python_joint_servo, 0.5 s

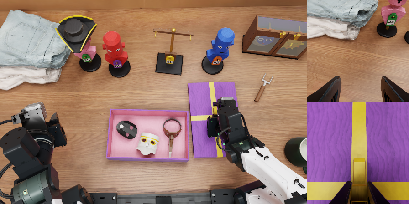R joints 17 72 18 2 9 14, 273 -193 39, 63 2 -78, 1 -100 -2, 16. L joints 25 34 33 -34 11 8, 234 320 204, 81 15 -57, 19 -98 1, 42. Camera 34 33 899, 33 -1 -94, -2 -100 0
right.servo_j([0.301, 1.255, 0.315, 0.028, 0.158, 0.244])
right.gripper.move(0.016)
left.servo_j([0.435, 0.592, 0.569, -0.592, 0.195, 0.136])
left.gripper.move(0.042)

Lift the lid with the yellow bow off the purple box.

right.servo_j([0.296, 1.260, 0.275, 0.077, 0.195, 0.274])
right.gripper.move(0.000)
